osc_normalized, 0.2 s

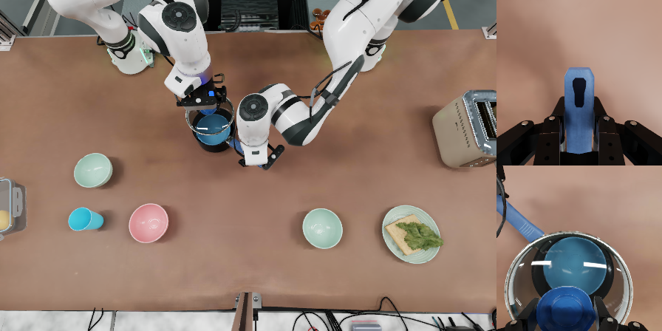R 376 -120 211, 0 0 -100, 9 -100 0, 63. L 513 33 83, 0 0 -100, 75 -66 0, 28. Camera 827 26 940, -32 -1 -95, 0 100 -1

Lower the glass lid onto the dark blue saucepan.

[0.011, -0.001, -0.120, 0.000, 0.000, 0.000, 0.50, 0.003, -0.006, -0.008, 0.000, -0.001, -0.013, 1.00]
